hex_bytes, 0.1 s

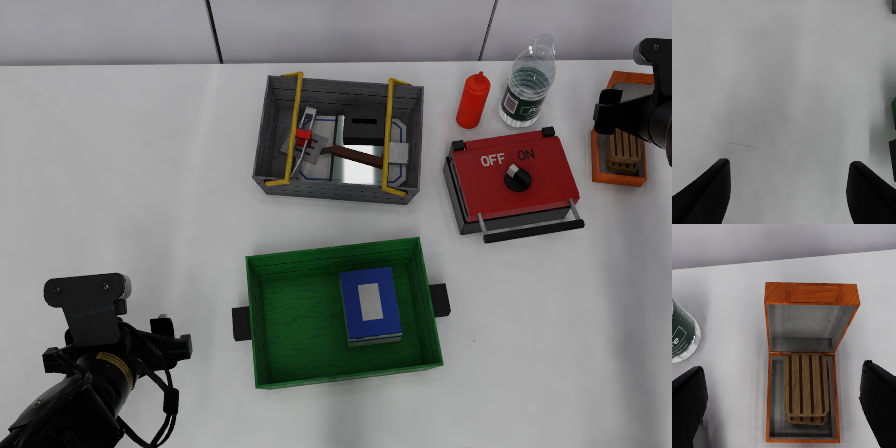R 390 780 534, 7 72 68, 100 -1 -10, 80. L -224 775 237, -6 79 61, 100 -1 10, 59. Camera 924, 0 90 43, 100 0 0

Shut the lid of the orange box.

8188188157F7811802315800800800800800800665
